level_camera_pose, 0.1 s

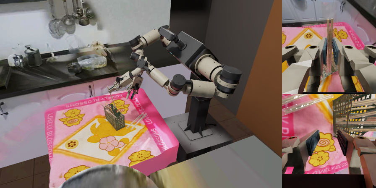R -89 956 1349, -38 88 -30, -75 -48 -45, 36. L -215 813 1235, -80 60 -6, -13 -7 99, 10. Camera 1125, 0 56 83, 100 0 0
R478739587462588470425452455036 L446703559420560494487493599010

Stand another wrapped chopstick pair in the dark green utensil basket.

R484742586467590470447456428036 L446703559420560494487493599007
